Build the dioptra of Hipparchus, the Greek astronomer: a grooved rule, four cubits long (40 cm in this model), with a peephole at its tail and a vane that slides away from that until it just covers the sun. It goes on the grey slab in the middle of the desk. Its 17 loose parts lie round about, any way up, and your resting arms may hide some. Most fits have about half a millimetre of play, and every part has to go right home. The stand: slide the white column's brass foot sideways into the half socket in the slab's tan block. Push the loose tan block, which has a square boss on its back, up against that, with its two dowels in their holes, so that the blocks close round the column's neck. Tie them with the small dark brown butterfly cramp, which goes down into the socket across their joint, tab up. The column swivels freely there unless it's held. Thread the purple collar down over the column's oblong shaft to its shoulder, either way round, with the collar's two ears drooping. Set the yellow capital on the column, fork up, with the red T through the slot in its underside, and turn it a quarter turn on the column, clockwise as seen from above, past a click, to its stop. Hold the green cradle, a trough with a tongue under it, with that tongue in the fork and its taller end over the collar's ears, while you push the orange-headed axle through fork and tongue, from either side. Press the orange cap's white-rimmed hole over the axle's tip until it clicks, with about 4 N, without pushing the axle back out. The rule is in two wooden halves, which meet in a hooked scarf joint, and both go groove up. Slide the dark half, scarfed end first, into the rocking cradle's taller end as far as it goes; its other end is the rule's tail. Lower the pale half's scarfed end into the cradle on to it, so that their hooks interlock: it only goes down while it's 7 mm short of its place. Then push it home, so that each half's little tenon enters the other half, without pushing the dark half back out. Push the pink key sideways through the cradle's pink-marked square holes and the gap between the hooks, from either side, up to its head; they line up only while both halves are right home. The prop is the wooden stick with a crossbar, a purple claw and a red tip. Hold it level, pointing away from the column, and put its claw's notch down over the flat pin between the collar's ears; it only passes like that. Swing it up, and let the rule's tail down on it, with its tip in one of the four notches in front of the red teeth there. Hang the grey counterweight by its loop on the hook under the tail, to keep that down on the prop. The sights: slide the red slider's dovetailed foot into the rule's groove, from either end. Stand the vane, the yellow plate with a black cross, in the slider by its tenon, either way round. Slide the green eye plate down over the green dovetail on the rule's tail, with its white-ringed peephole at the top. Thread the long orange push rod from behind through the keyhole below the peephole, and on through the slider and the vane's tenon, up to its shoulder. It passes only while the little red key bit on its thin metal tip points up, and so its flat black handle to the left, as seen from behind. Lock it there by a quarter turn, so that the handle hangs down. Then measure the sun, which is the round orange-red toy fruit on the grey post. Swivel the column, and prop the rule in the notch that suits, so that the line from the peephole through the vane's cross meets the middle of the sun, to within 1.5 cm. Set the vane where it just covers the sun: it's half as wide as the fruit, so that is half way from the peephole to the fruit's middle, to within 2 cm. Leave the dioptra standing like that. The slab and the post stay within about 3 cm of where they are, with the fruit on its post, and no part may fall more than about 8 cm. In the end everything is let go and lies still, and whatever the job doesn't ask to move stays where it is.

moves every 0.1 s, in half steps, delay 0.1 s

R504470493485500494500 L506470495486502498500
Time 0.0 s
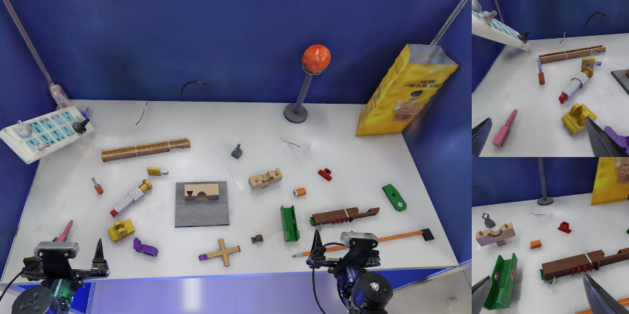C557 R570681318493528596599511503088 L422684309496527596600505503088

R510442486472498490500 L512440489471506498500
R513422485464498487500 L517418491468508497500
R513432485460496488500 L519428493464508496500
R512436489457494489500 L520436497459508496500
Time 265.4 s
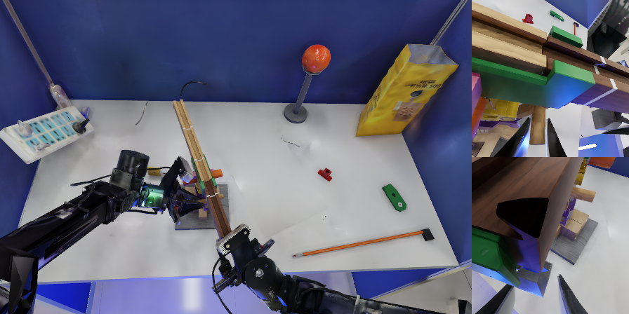C557 R502685308444552565576500565037 L491680331588546512533458416012

R495488503503500505500
R498494501
R508484488 L500502500
R521476473
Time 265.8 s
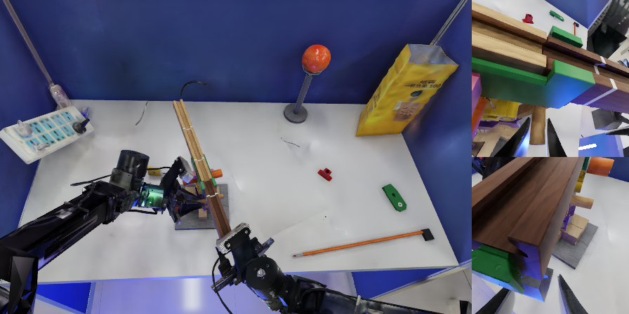C557 R501683308442549566576502565037 L491680331588546512533458416012

R550480477 L500502500500500500514
R574488489496504493500 L500502500500500500512
R592500513494502492507 L500502500500500500509
R602512530493498489507 L501504498
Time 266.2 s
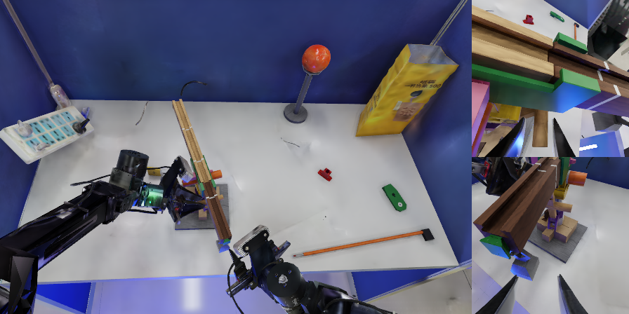C557 R513677307443548567578503563039 L491680331588545512533458415023

R604512535496494486505 L487496496
R599504531498492485500 L471488493
R578494548493490475500 L463480485502502501500
R555482568487488465500 L465474477506504502500
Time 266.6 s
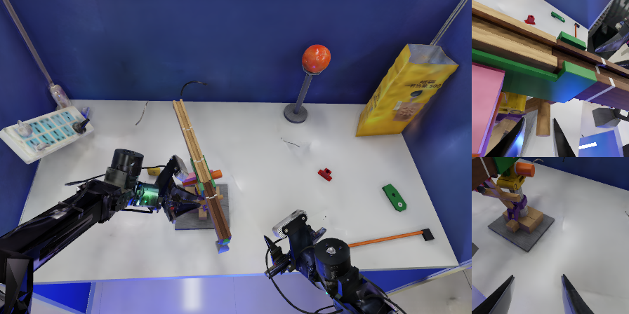C557 R534676317450554567579498561044 L486678331588545513534459415023

R543484586484488464500 L473472463514504502500
R544496590481488467500 L478472456520502502500
R551510588479490473500 L489470438534502499500
R554516585480488477500 L496468428546502501500
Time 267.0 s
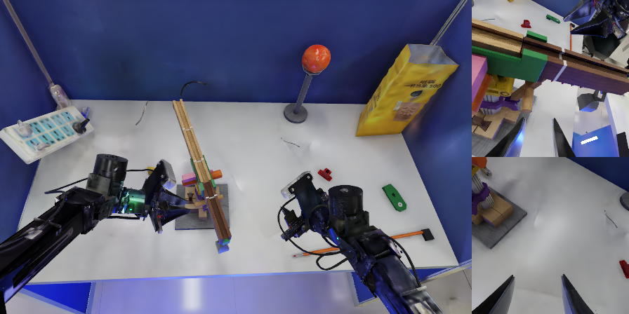C557 R543674336460571558575489565044 L482672322589543517532469410023

R558524580480488482500 L499468420554500499500
R561530576481488486500 L496472422557498496500
R566538567482488490500 L496484457538496499500
R569542562481490492500 L498492493516496501500
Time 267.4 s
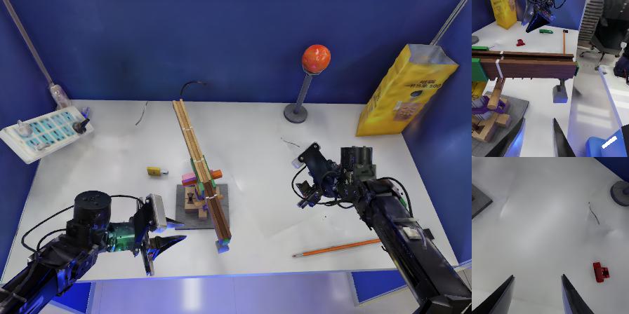C557 R556679353465580548572489569044 L482667307590534527530498405023

R571546555482490497500 L497502510505496504500
R573550549482490499500 L496506505
R575554541483490501500 L496504505
R577558535484490504500 L498504506
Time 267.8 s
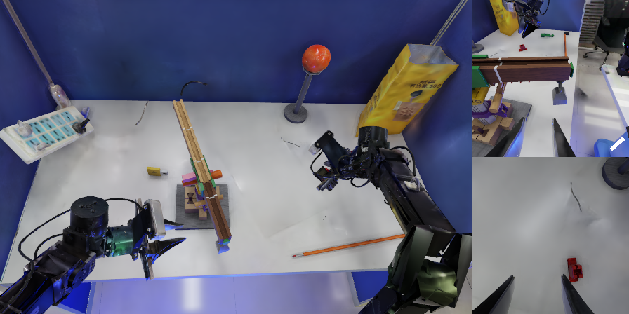C557 R572689365467586539569494572044 L482666308590534529530500405023

R578560527486490506500 L499504504
R577562521487492509500
R542538506491492508500
R508514494494494505500
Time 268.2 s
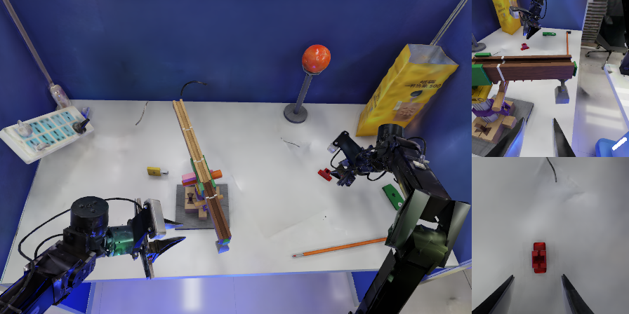C557 R589700370464588533568500573044 L482667309589534530531501405023

R485496494499494504500
R485496494498496506500
R488496492498498506500
R488496492
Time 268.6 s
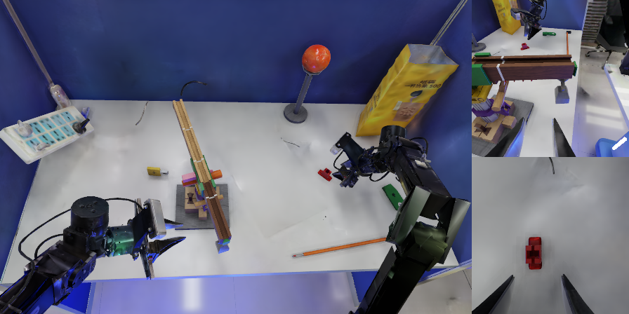C557 R587700370463587532567501574044 L482667309589535530531501405023

R492498493
R495498496
hold
hold
